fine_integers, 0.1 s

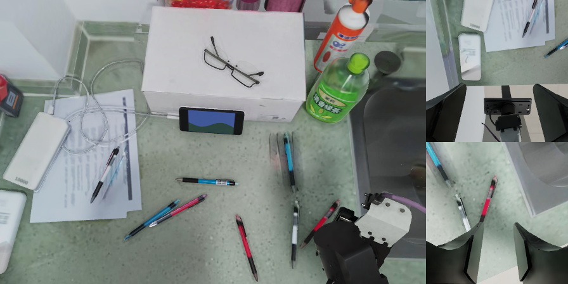R 265 -254 137, 65 -31 -69, -35 -93 8, 39. L 271 355 310, 47 0 -88, 1 -100 0, 87. Camera 220 -15 760, 31 2 -95, 8 -100 0
26462,-25436,13739,26674,-4410,11136,3922,27096,35472,31040,30438,138,7660,8700

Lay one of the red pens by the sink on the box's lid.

27586,-24433,10963,24535,-6729,12852,3832,27095,35471,31041,30437,137,7660,8700
